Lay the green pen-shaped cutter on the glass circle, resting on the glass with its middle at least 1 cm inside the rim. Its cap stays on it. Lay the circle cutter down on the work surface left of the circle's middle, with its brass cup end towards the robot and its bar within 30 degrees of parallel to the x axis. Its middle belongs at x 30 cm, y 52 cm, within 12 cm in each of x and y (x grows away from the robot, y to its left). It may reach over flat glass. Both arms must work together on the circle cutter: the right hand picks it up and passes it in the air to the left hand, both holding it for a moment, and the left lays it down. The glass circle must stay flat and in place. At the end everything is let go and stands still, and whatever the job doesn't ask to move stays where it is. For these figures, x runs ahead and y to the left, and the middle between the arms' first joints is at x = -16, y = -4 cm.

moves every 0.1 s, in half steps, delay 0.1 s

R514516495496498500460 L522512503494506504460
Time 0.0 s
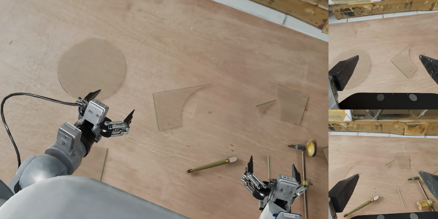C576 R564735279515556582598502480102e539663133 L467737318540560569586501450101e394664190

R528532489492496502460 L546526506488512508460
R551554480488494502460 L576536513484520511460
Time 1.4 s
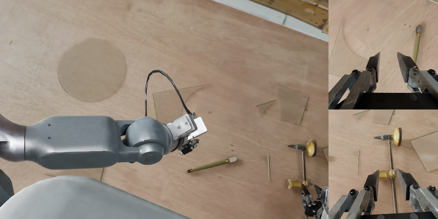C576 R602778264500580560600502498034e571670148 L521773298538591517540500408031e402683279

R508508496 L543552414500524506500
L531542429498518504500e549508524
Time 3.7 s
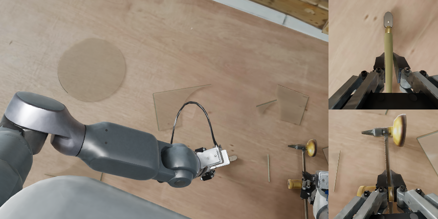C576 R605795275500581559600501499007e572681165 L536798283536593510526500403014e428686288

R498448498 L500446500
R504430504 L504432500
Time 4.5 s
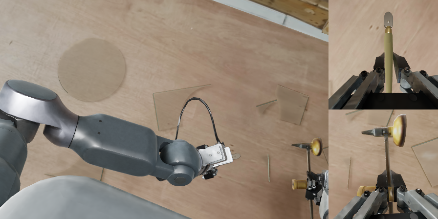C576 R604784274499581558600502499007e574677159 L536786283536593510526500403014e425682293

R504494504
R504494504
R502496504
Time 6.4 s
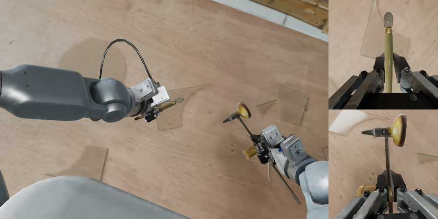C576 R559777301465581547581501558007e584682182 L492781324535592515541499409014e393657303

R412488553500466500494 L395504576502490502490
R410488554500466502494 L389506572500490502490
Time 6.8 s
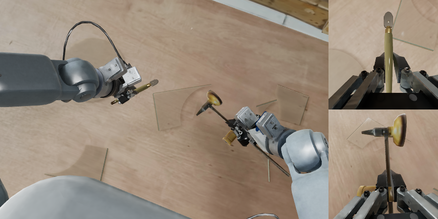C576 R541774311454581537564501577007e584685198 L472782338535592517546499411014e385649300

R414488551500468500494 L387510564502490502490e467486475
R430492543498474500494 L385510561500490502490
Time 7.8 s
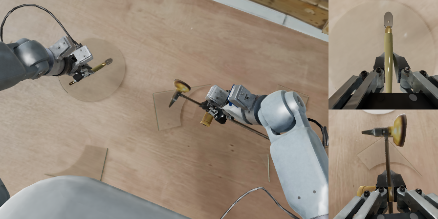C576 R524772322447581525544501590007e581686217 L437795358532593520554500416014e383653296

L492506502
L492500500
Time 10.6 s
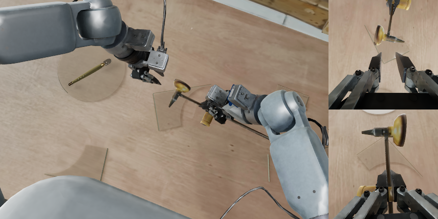C576 R524772322447581525544501590007e580686218 L497750334538592487468500405025e392643310

L581534473500518498500
L549556476498508500500
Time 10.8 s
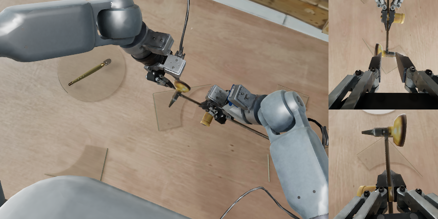C576 R524772322447581525544501590007e580686218 L507750331538591484459501409025e399646313

L529558483
L506538496
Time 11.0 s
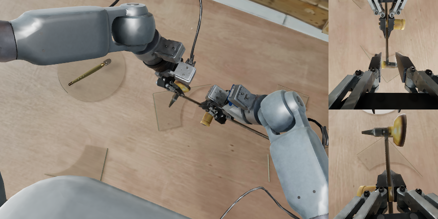C576 R524772322447581525544501590007e580686218 L512755328538591482456501410025e404650314

L502514498
hold
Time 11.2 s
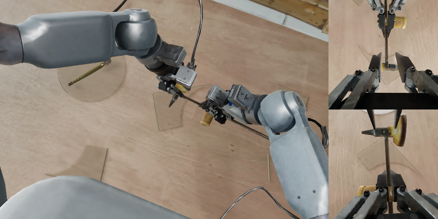C576 R524772322447581525544501590007e580686218 L512759328537591482457500410025e406651314

hold
hold
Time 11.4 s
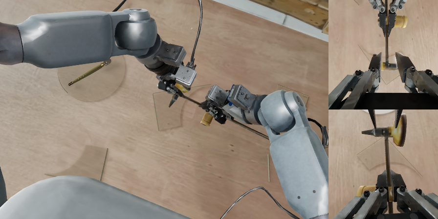C576 R524772322447581525544501590007e580686218 L512759328537591482457500410025e406651314

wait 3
L508518496
L516536495
L510532492
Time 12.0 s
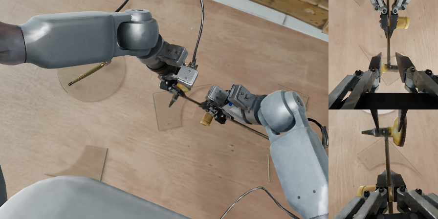C576 R524772322447581525544501590007e580686218 L514760328538591482457501410025e407652314

L504528494
L508528498
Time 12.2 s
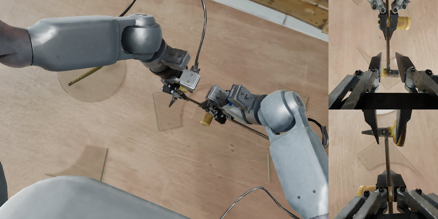C576 R524772322446581525544501590007e580686218 L515763327538591482456500410025e409654314

L508528492
L504524496
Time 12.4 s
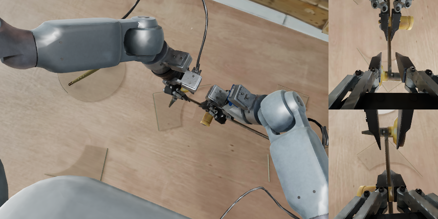C576 R524772322446581525544501590007e580686218 L517766327538591482456500410025e411656314

L502518496
L504516496
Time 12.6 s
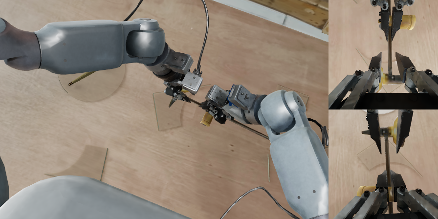C576 R524772322446581525544501590007e580686218 L517768327538591482457500410025e412657314

L504516494
L504516494
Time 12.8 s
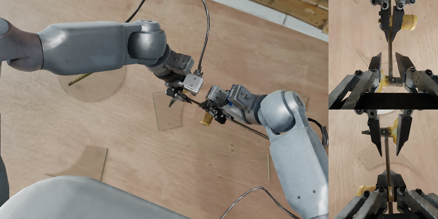C576 R524772322446581525544501590007e580686218 L518769326538591482457500410025e413657314

L502516494
L502512496
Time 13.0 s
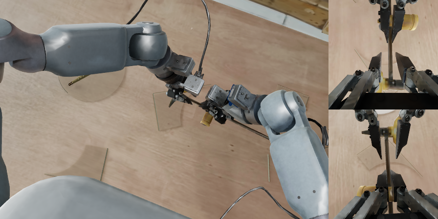C576 R524772322446581525544501590007e580686218 L518771326538591482457500410025e414658313

L498506498500500502475
L498502500500500502475
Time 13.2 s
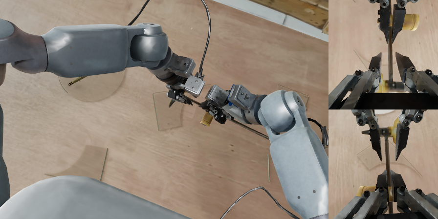C576 R524772322446581525544501590007e580686218 L519771326538591482457500410020e415659313

L498502500500500500485
L500500502500498500494
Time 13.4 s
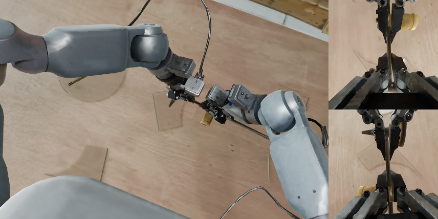C576 R524772322447581525544501590007e580686218 L519772325537591482456500410007e415659313

L500500502500498500494
L500500502500498500494
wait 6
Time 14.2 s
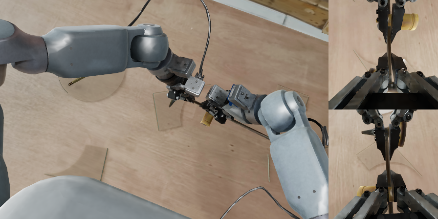C576 R524772322447581525544501590007e580686218 L519772325537591482457500410007e415659313

R500500500500500500526
R500500498500500500526
R512484494500500498521
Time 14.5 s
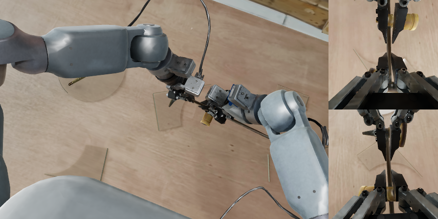C576 R523771322446580525544501590019e581686217 L518772326537591483458500409007e415659313

R527470487498500498506 L504498494
R543450482500502502500 L504498496
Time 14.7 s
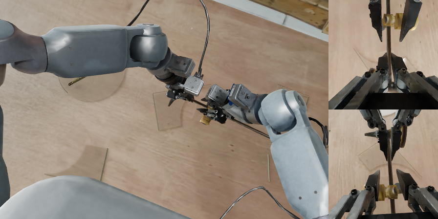C576 R524769321446581524543501590032e582686217 L518772326537591483458500409007e415659313

R549438478 L504498496
R553436476506502508500 L476498505500496500494
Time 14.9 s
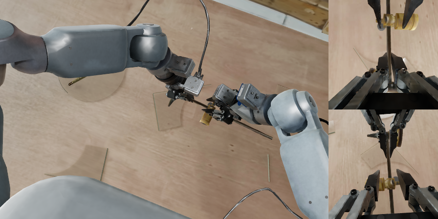C576 R528763319445580525544502590032e585684214 L518772326537591483458500409007e414659313

R547432478509500516500 L447498514500488500494
R543452480508500512500 L407502524500478500494
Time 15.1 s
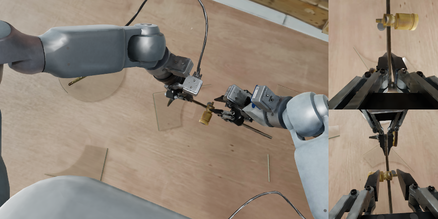C576 R532755317441576527543502590032e589681209 L515772327538591483460500409007e411658312

R535466485506502508500 L389502526500474500494
R516484489 L381502527500468500494
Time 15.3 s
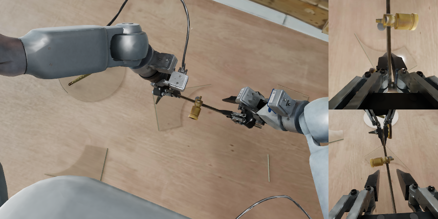C576 R536750316438573529543501590032e592680205 L505772330539591487468500405007e403656310

R512502492 L387500527500466500494
R504504496 L387500525498462500494e416482443
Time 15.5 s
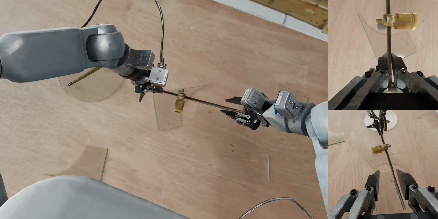C576 R538749315437572530544501590032e592679204 L492772334540591492480501402007e393653305

R504506496 L385502527498458500494e420482439
R504506496 L383506527500452500494
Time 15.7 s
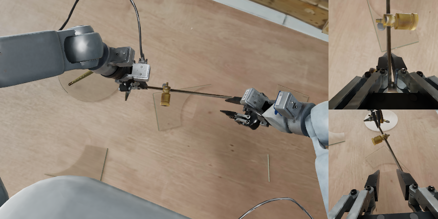C576 R537749315437572530544501590032e592679204 L481772337541591498494500400007e385651300

R504506496 L387506527500452500494
R504504498 L389508524498452502494
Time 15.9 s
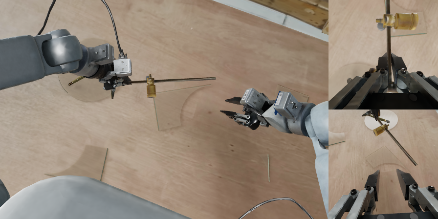C576 R537749315437572530544501590032e592679204 L469773340541591506512500401007e378649294

R504504498 L391506526500452500494
R504504498 L391506526500452500494
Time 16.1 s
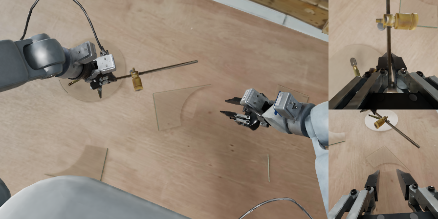C576 R537749315437572530544501590032e592679204 L457773343540591513530500405007e373646290

L389508526500452502494
L391508528500452502494e471482463
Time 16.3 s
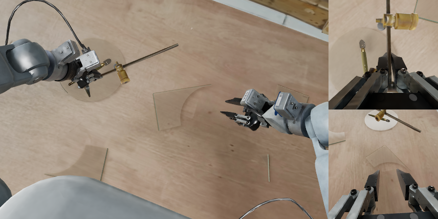C576 R538749315437572530544501590032e592679204 L446774346537591519547500412007e370643286

L387506527500450500494e475484465
L383508529500450500494
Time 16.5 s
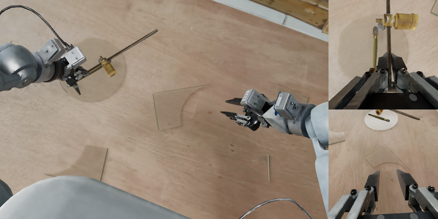C576 R538749315437572530544501590032e592679204 L436774349533591526562499422007e367641283

L377512531500452504494
L377516533500452504494
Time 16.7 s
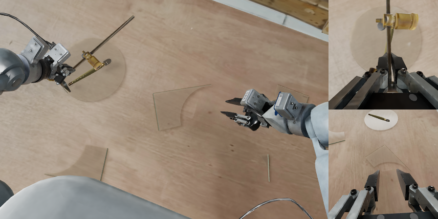C576 R538749315437572530544501590032e592679204 L424775352528591531576499435007e365639281

L374518535500452502494
L373522535502452502494
